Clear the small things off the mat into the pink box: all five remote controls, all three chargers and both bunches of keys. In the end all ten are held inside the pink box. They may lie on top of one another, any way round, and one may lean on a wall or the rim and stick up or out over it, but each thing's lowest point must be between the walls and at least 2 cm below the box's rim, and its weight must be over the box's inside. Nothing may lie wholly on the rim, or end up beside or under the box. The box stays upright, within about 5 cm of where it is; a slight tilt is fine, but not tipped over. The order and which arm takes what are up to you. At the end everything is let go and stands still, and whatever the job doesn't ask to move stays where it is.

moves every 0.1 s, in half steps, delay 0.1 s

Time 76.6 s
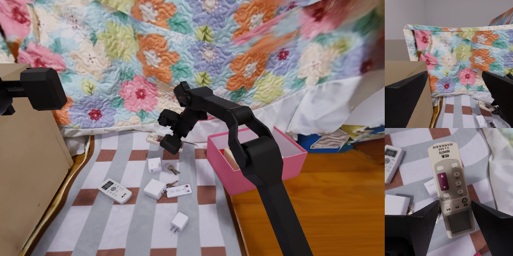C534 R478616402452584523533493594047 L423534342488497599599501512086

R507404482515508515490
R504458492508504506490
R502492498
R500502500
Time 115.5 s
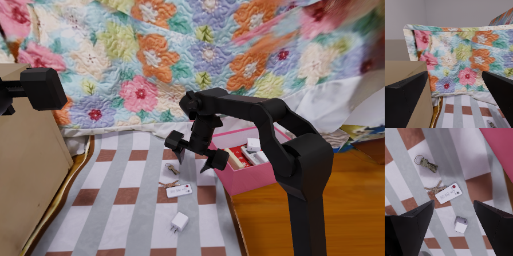C534 R496621365479598503591521465063 L423534342488497599599501512086

R469570358459520486500
R485554387469516485500
R495530432480510489500
R497512474492504496500
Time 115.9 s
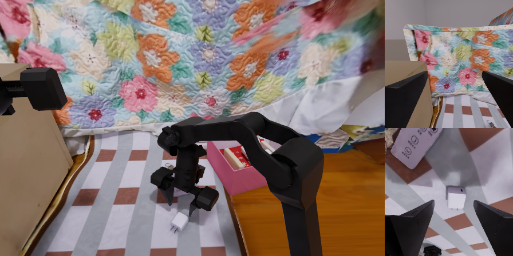C534 R490634340487597480587502451063 L423534342488497599599501512086

R500502496
hold
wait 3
R500512498500498500496
R498524496
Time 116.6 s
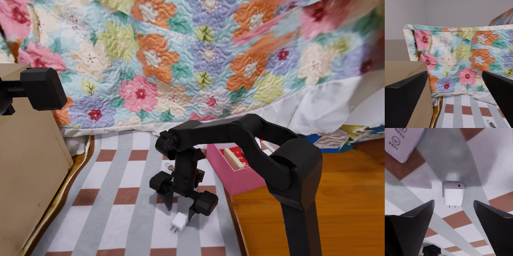C534 R490634338488597478587500450063 L423534342488497599599501512086

R498518496
R498514498
R500516502
R502520500
